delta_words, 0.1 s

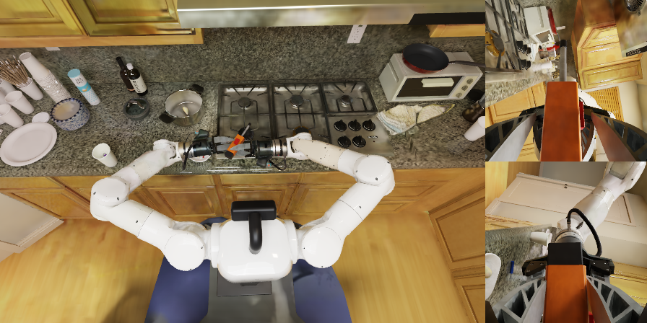R -51 882 558, -100 3 -6, -1 -98 -19, 34. L -57 876 582, 99 -5 14, -2 -98 -20, 56. Camera 1092, -1 87 49, 100 2 0

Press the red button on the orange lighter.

R tipaway 0 close 14 L right 12 near 1 tipaway 0 open 1
